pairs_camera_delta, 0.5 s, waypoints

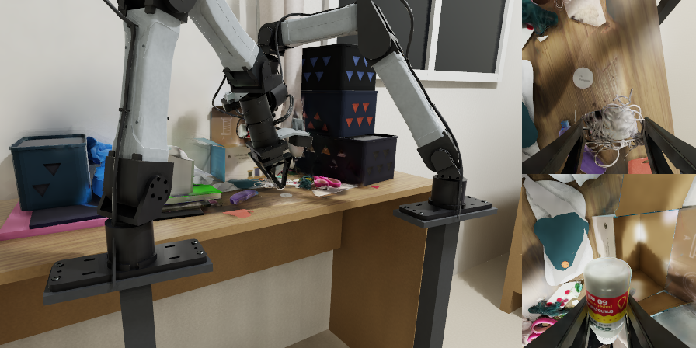R -18 -124 960, -19 85 49, -36 -53 77, 35. L 33 9 791, 27 87 41, 35 31 -89, 59. Camera 251, 0 -97 -23

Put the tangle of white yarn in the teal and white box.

R: position x=-40 y=-8 z=+23 rotation rx=-1.5 ry=-9.2 rz=+1.8 grip=-12 | L: position x=+2 y=-36 z=-3 rotation rx=+5.2 ry=+0.2 rz=-2.1 grip=-17
